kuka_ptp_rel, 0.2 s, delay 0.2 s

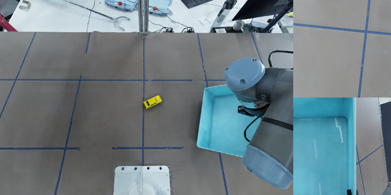R joints 36 -68 127 -157 99 65, 320 -467 231, -19 -71 -68, -19 -65 74, 5. L joints -94 -87 -94 -85 -134 1, 465 867 240, -1 4 -100, 7 -100 -4, 88. Camera 228 -18 691, 35 -1 -94, -1 -100 1

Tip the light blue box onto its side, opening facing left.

R: PTP_REL {A1 -2.67, A2 0.45, A3 -2.78, A4 -2.17, A5 -7.11, A6 0.87}
R: GRIP(0.1)
